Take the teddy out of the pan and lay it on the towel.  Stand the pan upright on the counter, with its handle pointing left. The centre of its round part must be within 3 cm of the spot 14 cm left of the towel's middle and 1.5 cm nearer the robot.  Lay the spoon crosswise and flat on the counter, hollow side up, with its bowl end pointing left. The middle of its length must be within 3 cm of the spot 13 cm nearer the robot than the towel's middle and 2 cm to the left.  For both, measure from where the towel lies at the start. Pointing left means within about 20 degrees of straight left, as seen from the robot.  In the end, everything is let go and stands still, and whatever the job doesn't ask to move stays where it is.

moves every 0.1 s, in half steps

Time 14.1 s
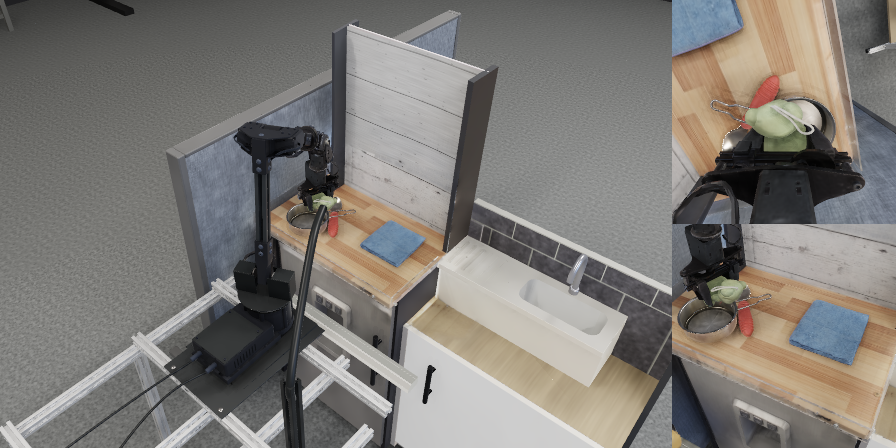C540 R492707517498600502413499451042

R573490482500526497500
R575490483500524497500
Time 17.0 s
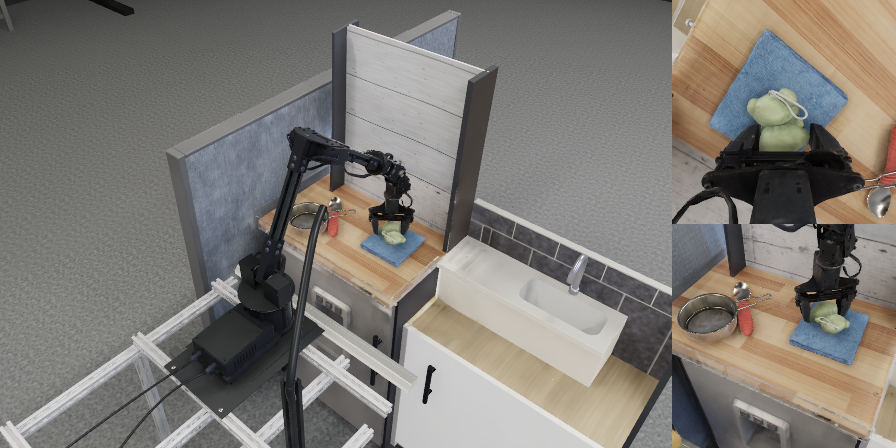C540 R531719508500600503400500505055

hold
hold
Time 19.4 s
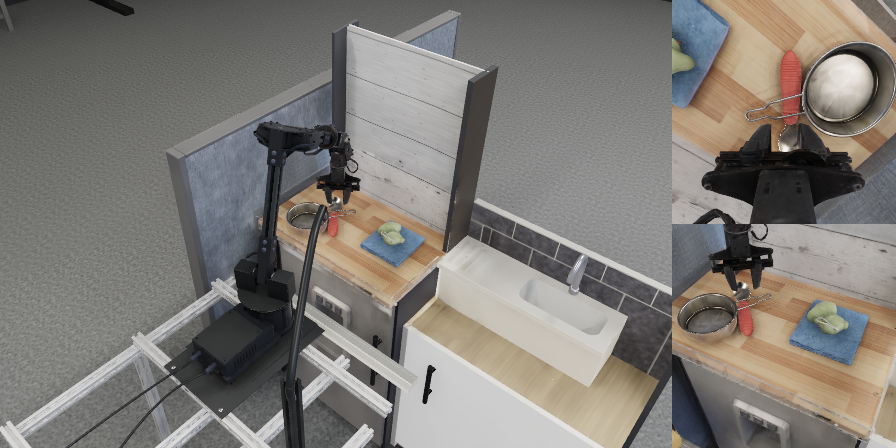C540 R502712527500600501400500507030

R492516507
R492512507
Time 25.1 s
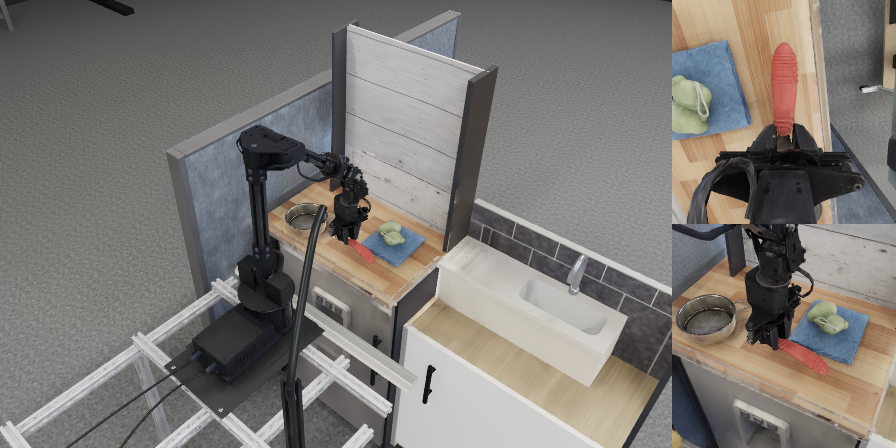C540 R506711491498600500423498436020

R500510472501488498490
R506514489501494498490
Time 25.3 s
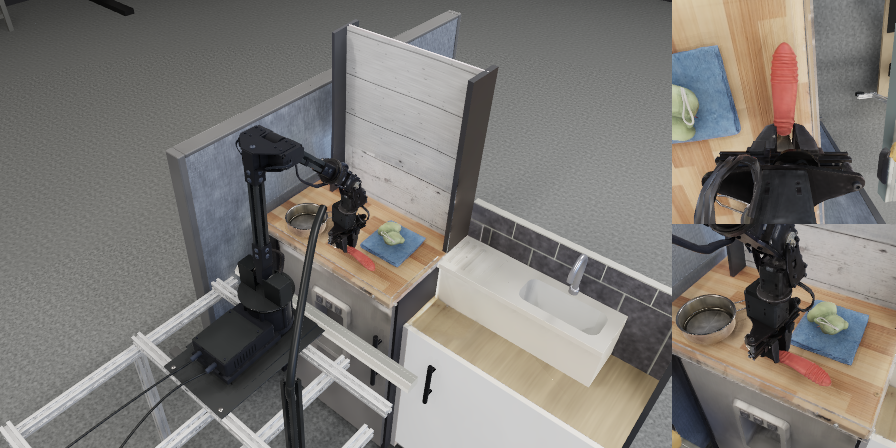C540 R506713489498600500425499433020

R508522499501490496490
R504526495500490497490
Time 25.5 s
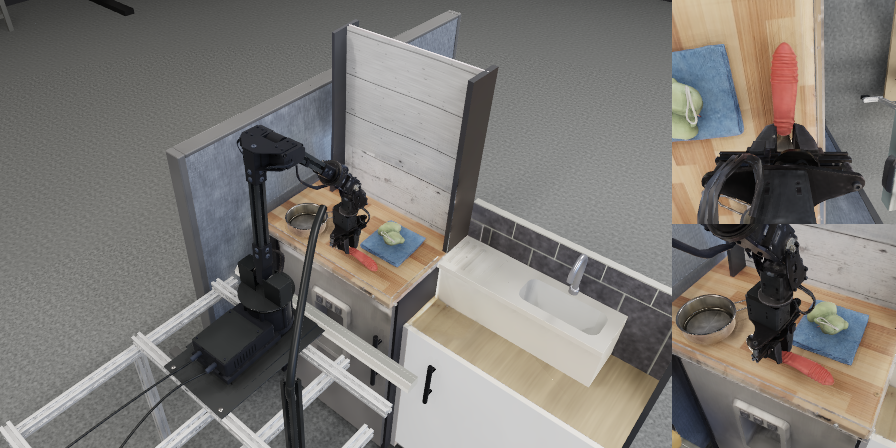C540 R507715489500600502427501431020

R504524495498492499490
R502520497498494499490
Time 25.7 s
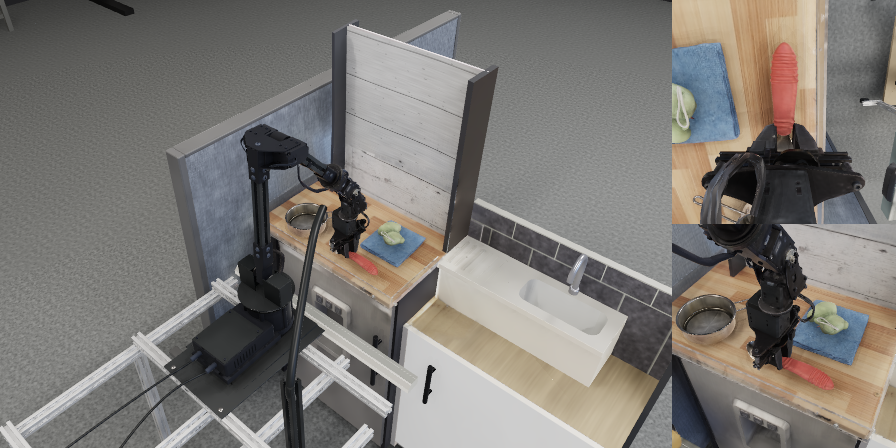C540 R507717489500600502429501430020

R502516497500494500490
R502514497499494502490
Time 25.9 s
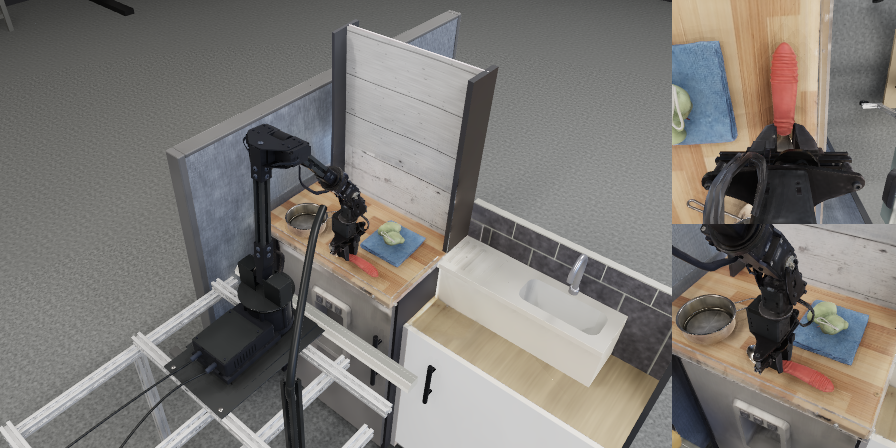C540 R507719488500600501431501428020

R503514500500494500490
R504514498
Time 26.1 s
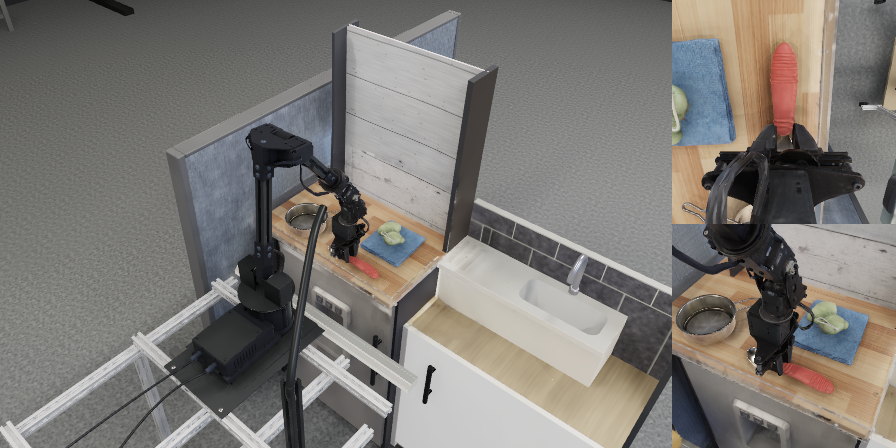C540 R507720488500600502432501427020

R504510498500496500490
R503506500
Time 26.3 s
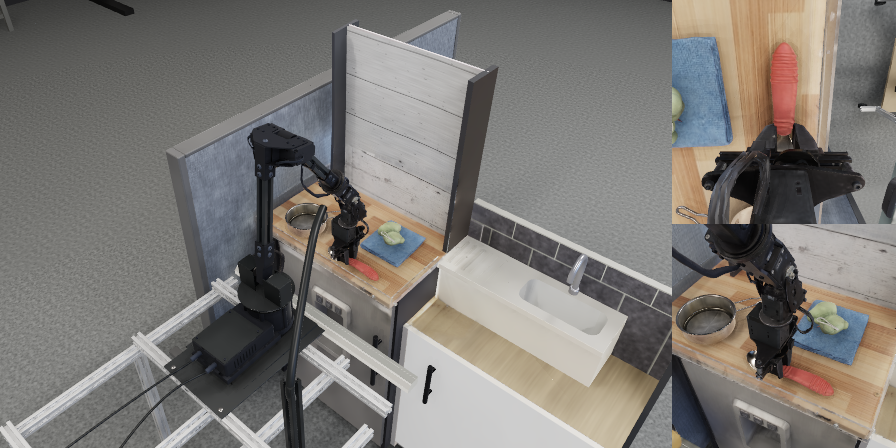C540 R506721488499600501433500426020

R504502501
R504498501
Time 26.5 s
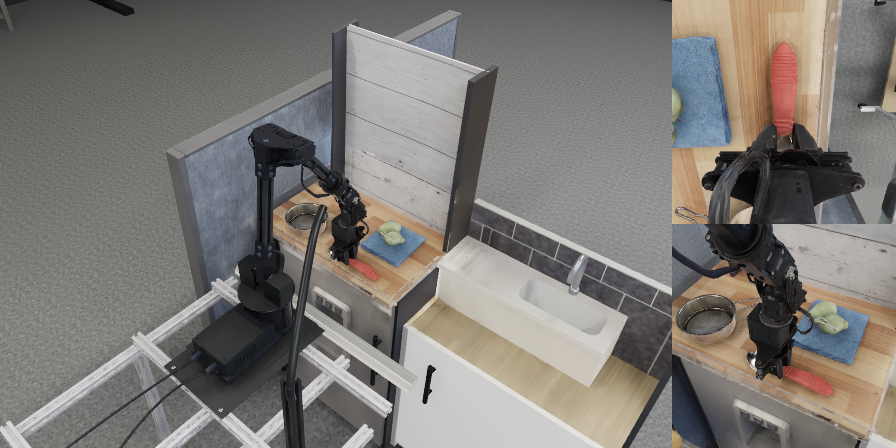C540 R506721488499600501433500426020

R504498501
R504498501
R506500499
R504500501
R504498501
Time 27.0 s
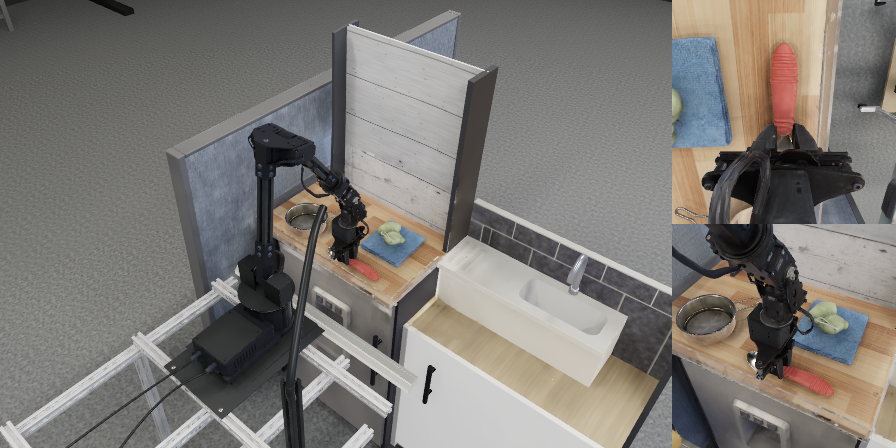C540 R506721488499600501433500426020

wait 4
R503498502498500499515
R505496507500500500515
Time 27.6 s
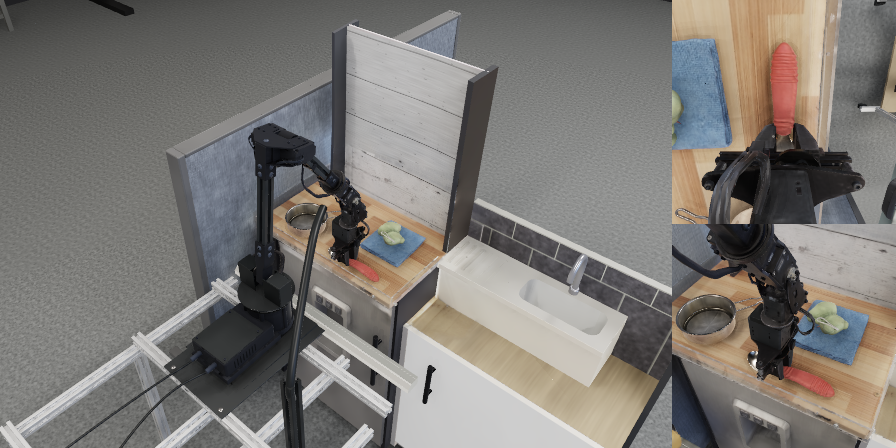C540 R507721488499600501433500426021

R502498504500502500513
R502498504
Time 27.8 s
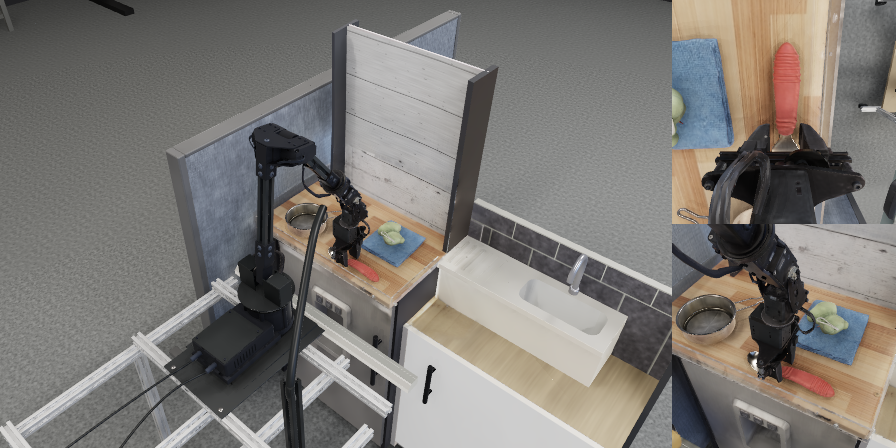C540 R507721488499600501433500426034

hold
hold
R499466502
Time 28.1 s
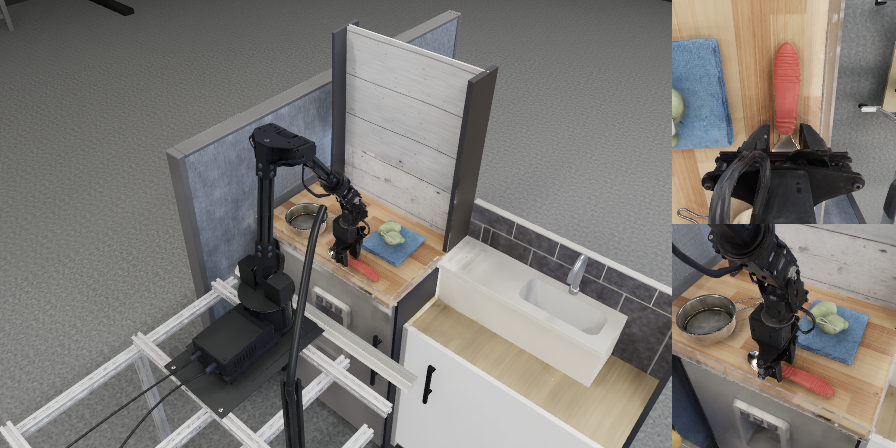C540 R507721488499600501433500426034

R500434503
R500444513502516497500
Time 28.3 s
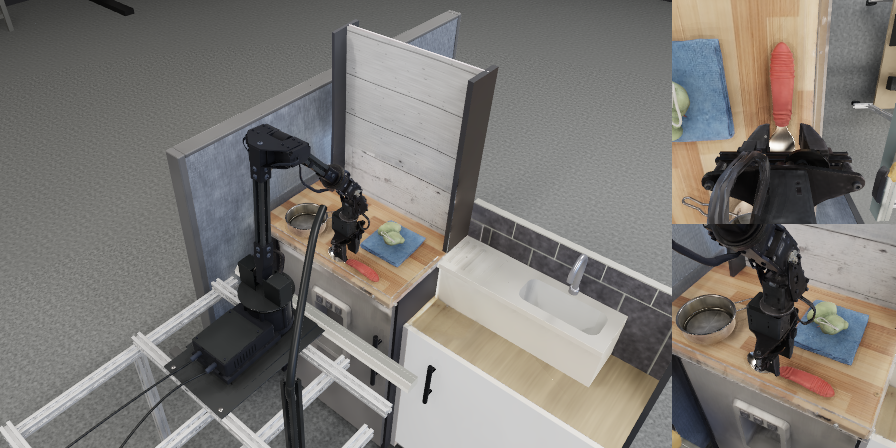C540 R506716488497600500430498428034

R498466519504532495500
R489486520501536498500
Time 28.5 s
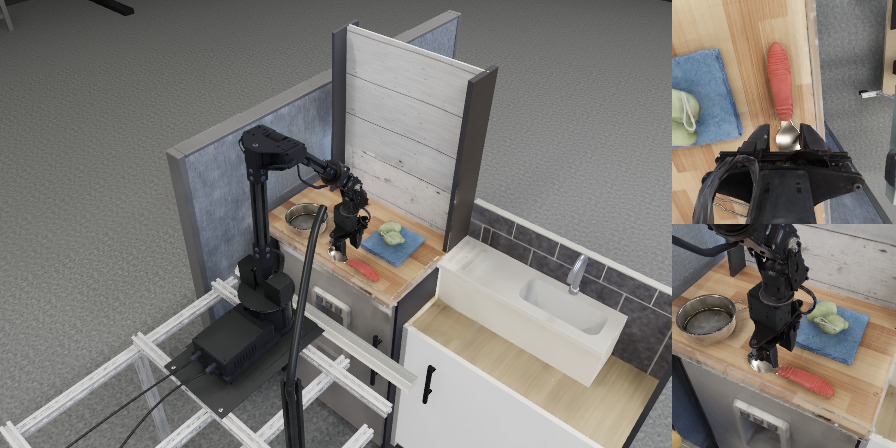C540 R507714489498600501421499439034

R485488522501536498500
R484490523501536498500
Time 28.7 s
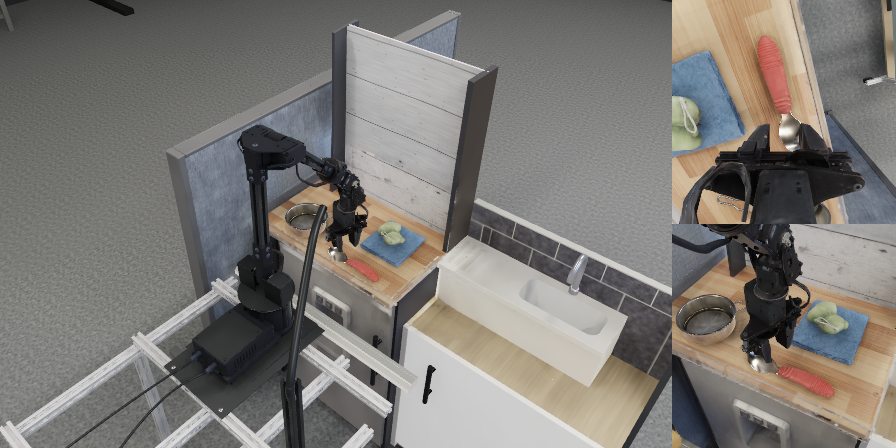C540 R505713491499600501413499450034

R486490524501536498500
R484492523501534498500
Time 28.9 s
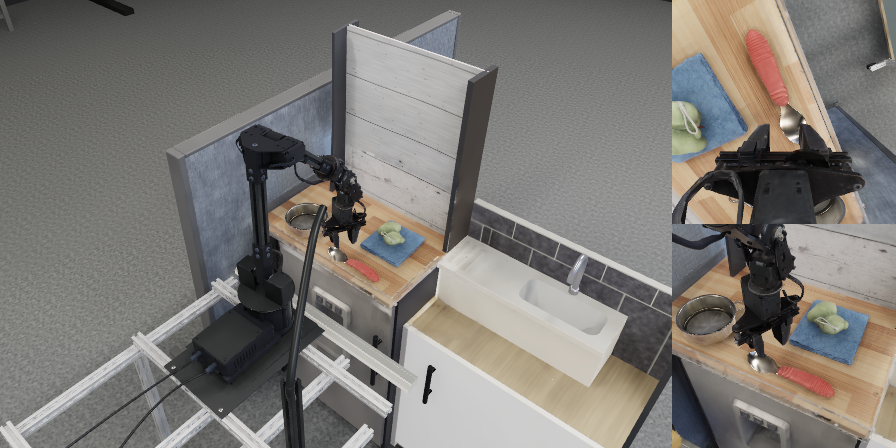C540 R505713493499600501409500459034

R484492523500534500500
R484494523500536500500
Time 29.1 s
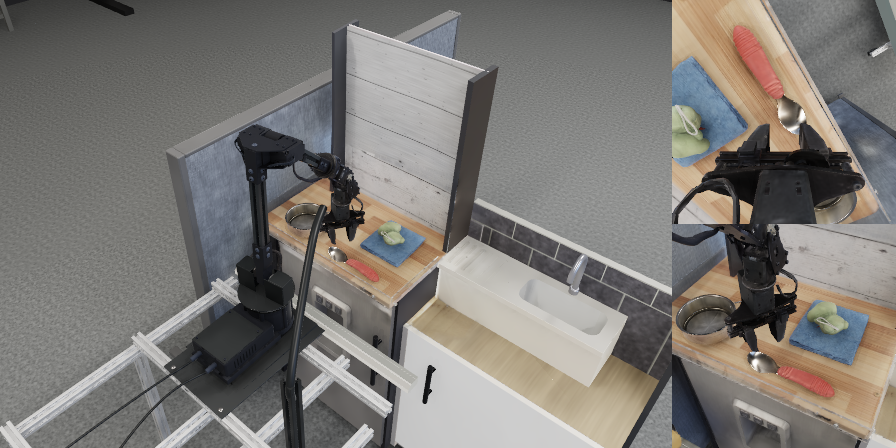C540 R503712495500600502403501475034

R484494523500536500500
R483494522500536500500
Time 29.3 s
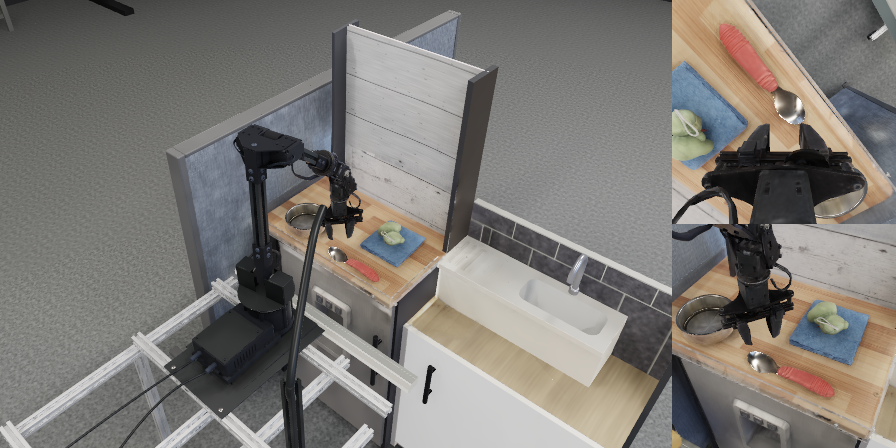C540 R502711497501600502401501489034

R483496522500538500500
R481498521500536500500
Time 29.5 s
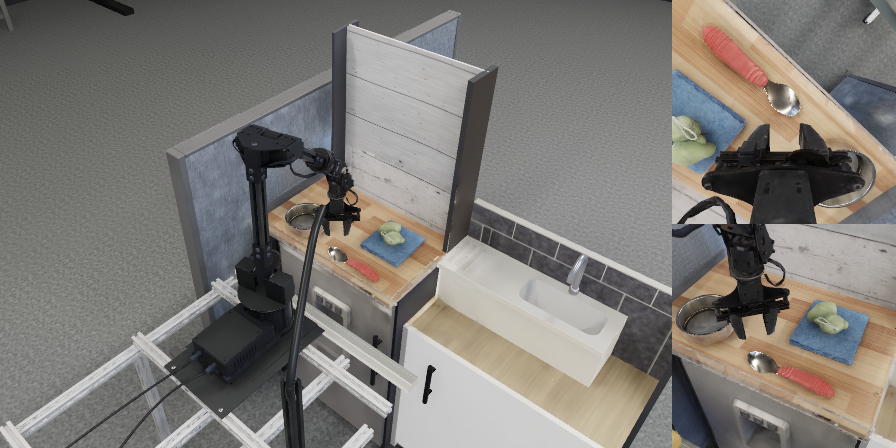C540 R501711499501600502400501500034

R483498522500536500500
R483498522499536502500
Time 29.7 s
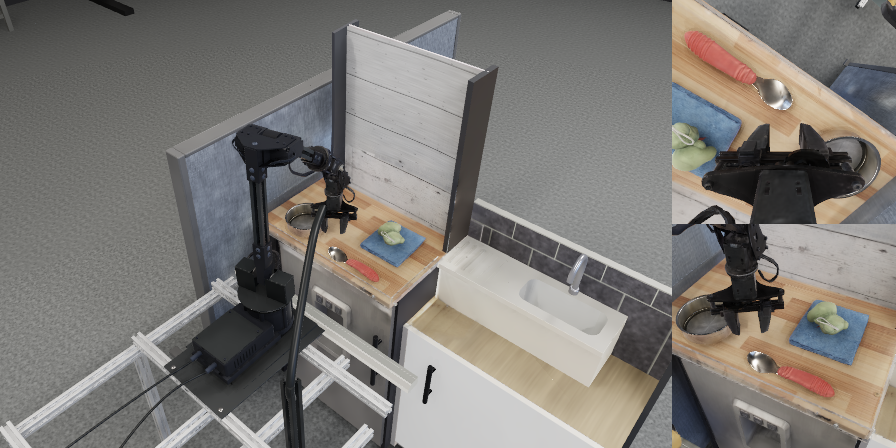C540 R500711501502600503401501517034

R483496522499536502500
R483496522499536502500
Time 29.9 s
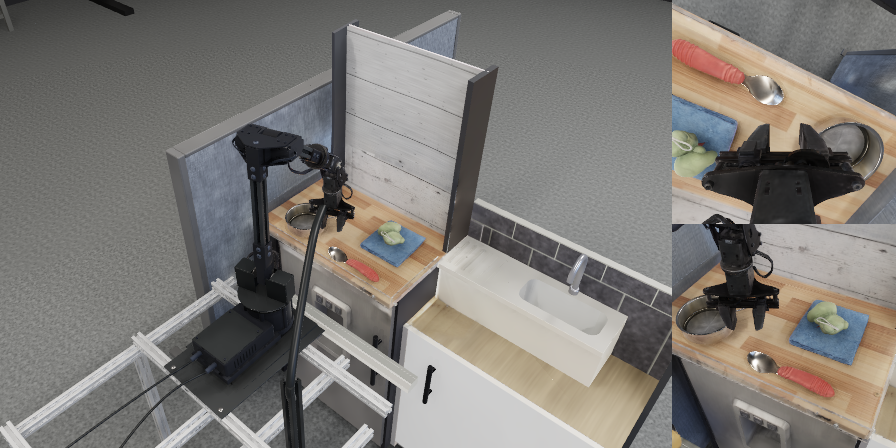C540 R498711503501600503405501531034

R483496522500536500500
R481498521500536500500
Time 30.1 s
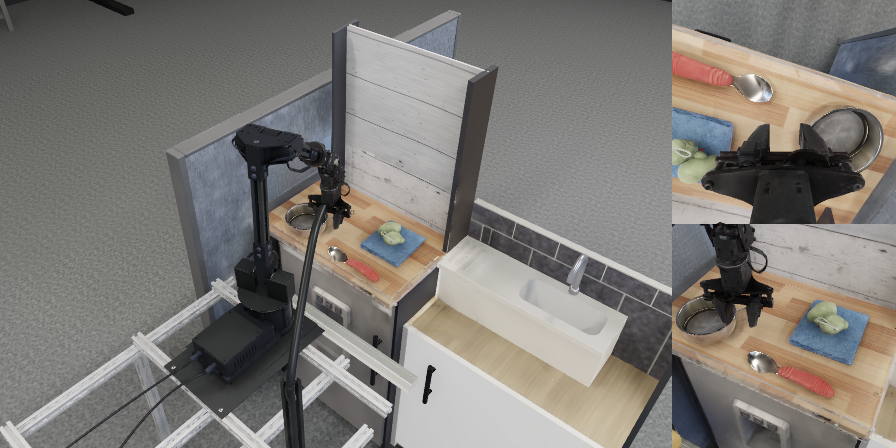C540 R497710505502600503410500544034

R483498522500536500500
R484498520500536500500
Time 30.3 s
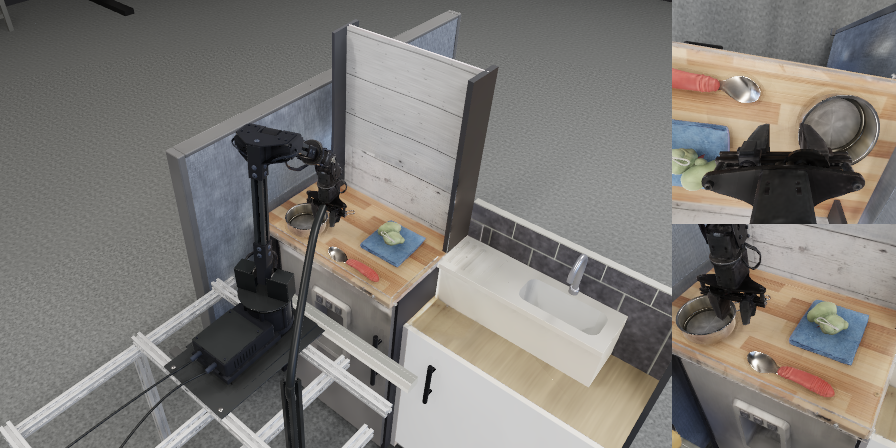C540 R495710507502600503417500556034

R485498519499532502500
R487498513499520502500
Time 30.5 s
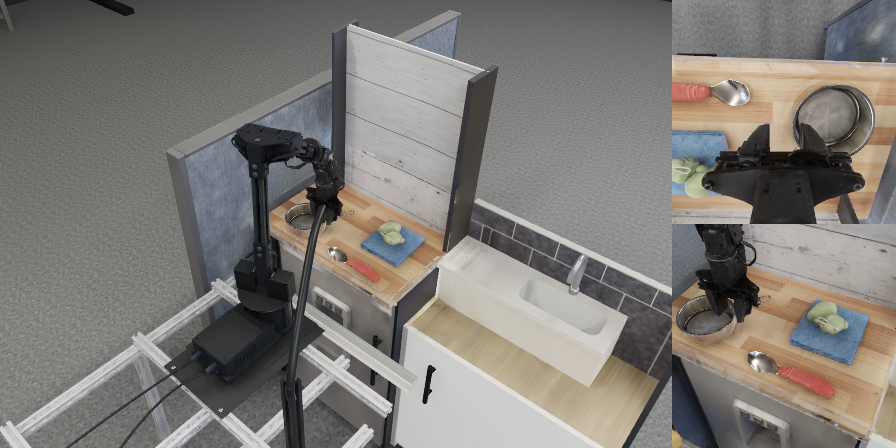C540 R494710508501600503424499564034

R492506507500510500500
R495510503498506499500
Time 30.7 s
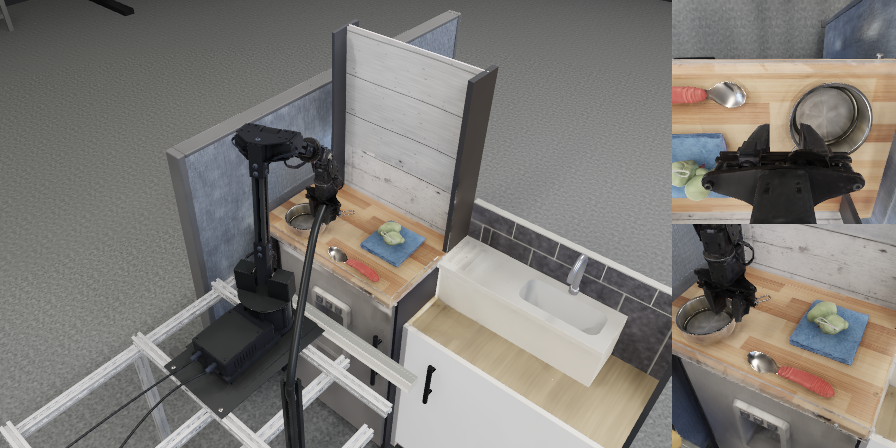C540 R494711509501600503426499567034

R495514503497506500500
R493514505500506500500
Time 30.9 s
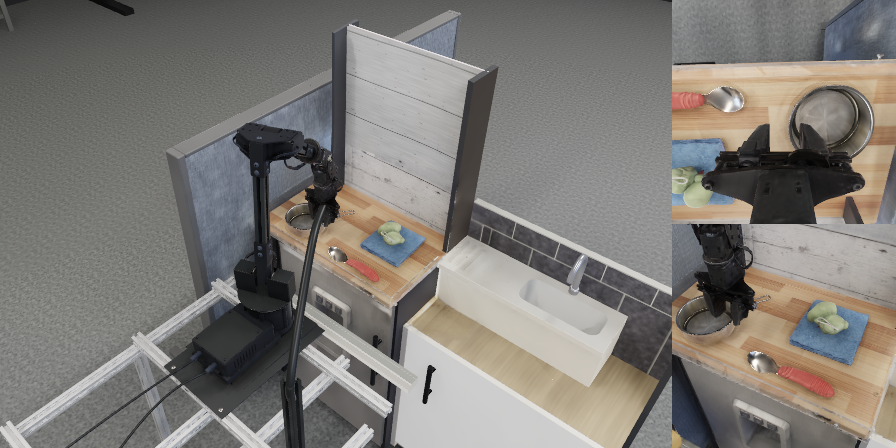C540 R493712509501600501427500568034

R495514506501506498500
R496510505
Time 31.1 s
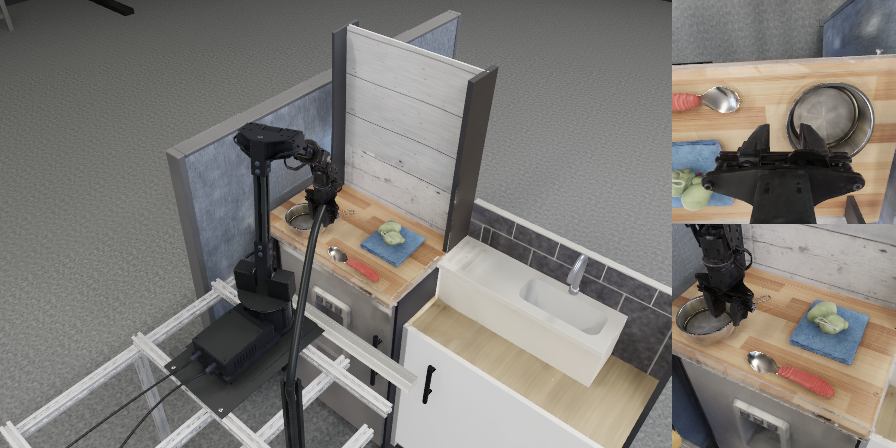C540 R493713509501600502428499570034

R498506503
hold
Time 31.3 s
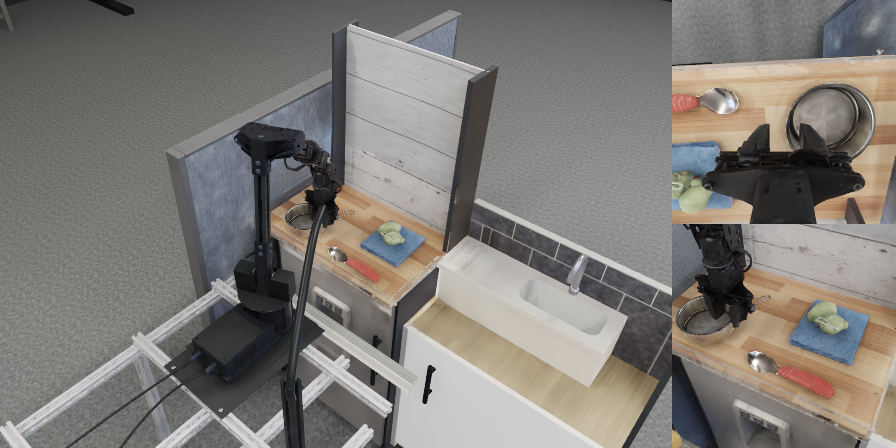C540 R493713509501600502428500570034

hold
hold
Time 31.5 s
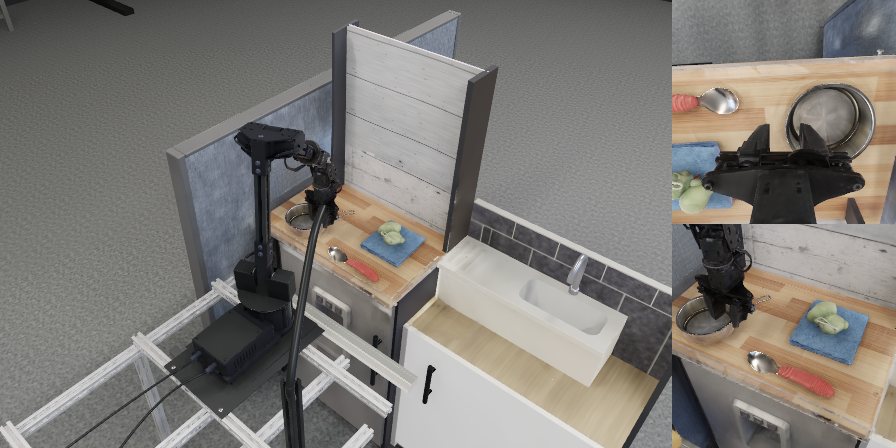C540 R493713509501600502428500570034

R497510500
R497520500
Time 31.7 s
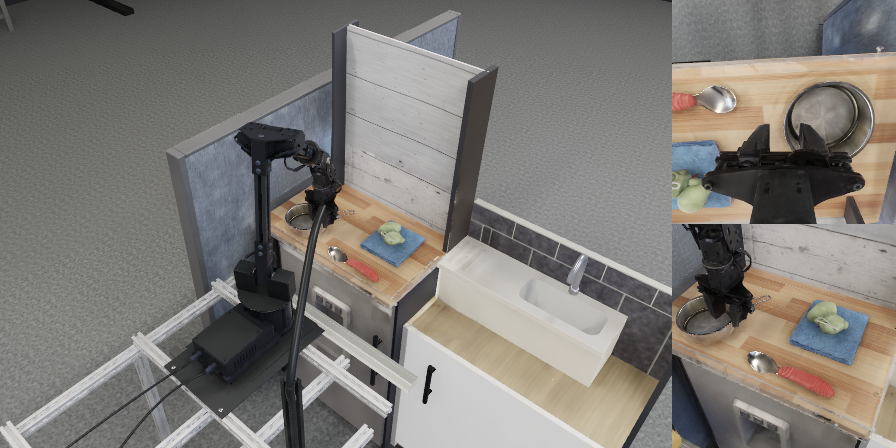C540 R493714510502600503428499570034

R498520499
R498518496
